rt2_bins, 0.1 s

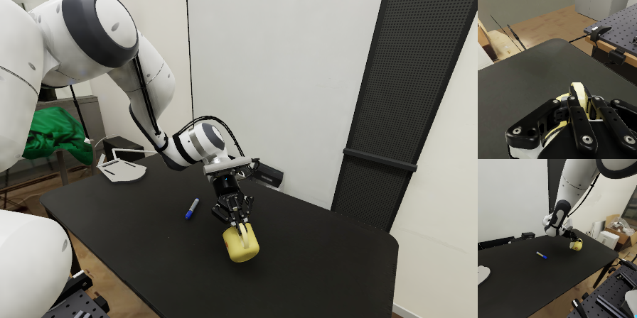R 469 -60 154, -48 -74 -47, -80 59 -12, 13. Camera 38 -313 603, 77 48 -43, 54 -84 3

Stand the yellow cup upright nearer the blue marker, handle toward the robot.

0 126 139 128 135 120 124 255
